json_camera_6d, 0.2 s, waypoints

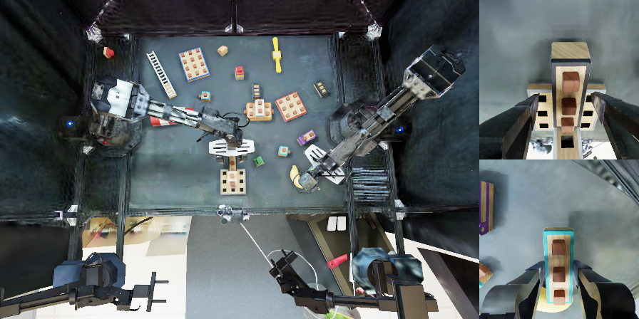R 284 30 994, 0 18 98, 68 72 -13, 31. L -30 6 996, -1 39 92, 100 -5 4, 48. Camera 1035, 1 -19 -98
{"right": {"position": [0.284, 0.030, 0.994], "rotation": [0.730, -0.672, 0.124, 0.683, 0.719, -0.126], "gripper": 0.031}, "left": {"position": [-0.030, 0.006, 0.996], "rotation": [-0.057, -0.918, 0.393, 0.998, -0.047, 0.036], "gripper": 0.048}}

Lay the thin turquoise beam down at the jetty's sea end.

{"right": {"position": [0.246, 0.033, 0.978], "rotation": [0.779, -0.616, 0.116, 0.627, 0.767, -0.134], "gripper": 0.020}, "left": {"position": [-0.032, -0.035, 0.989], "rotation": [-0.116, -0.922, 0.369, 0.993, -0.109, 0.039], "gripper": 0.047}}
